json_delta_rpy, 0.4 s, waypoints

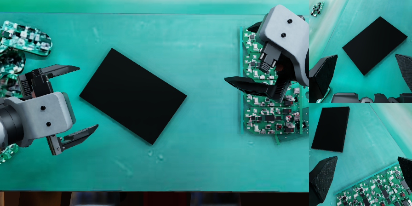R 258 -127 100, 21 68 -70, 88 -45 -17, 82. L 194 104 97, 33 -70 -63, -94 -29 -16, 82. Camera 154 9 694, 6 -1 -100, 0 -100 1

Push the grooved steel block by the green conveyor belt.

{"right": {"position": {"x": 5.3, "y": 17.8, "z": -16.1}, "rotation": {"roll": -0.5, "pitch": 1.9, "yaw": 11.0}}, "left": {"position": {"x": -4.9, "y": -22.9, "z": -15.3}, "rotation": {"roll": 2.5, "pitch": -1.6, "yaw": -13.6}}}
